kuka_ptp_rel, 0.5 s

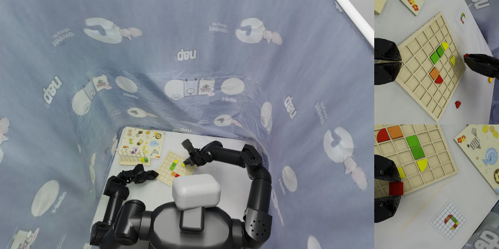R joints -83 -17 111 -82 -109 34 -26, 474 44 47, 28 29 -91, 70 -72 -1, 24. L joints 14 29 6 -94 -4 4 -65, 367 239 14, 34 -72 -61, -91 -42 -1, 0. Camera -95 15 1438, 52 3 -85, 8 -100 1

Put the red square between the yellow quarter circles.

R: PTP_REL {A1 -1.50, A2 5.62, A3 2.16, A4 4.78, A5 12.28, A6 3.15, A7 15.54}
R: GRIP(0.0)
